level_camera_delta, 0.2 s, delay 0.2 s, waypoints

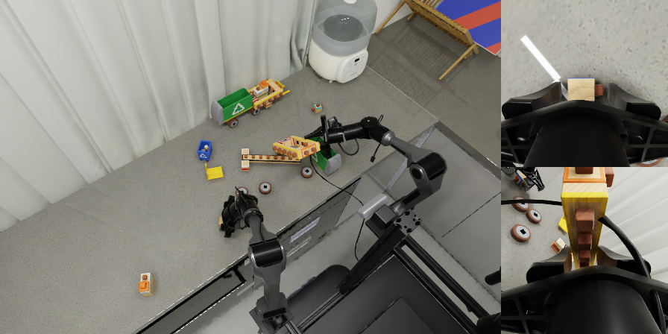R 219 1075 772, -97 26 -1, -22 -79 58, 31. L -101 1282 542, -38 93 2, 8 0 100, 62. Camera 1302, 0 85 52, 100 0 0

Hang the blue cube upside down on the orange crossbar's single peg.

R500499500500499500469 L500500500500499501441
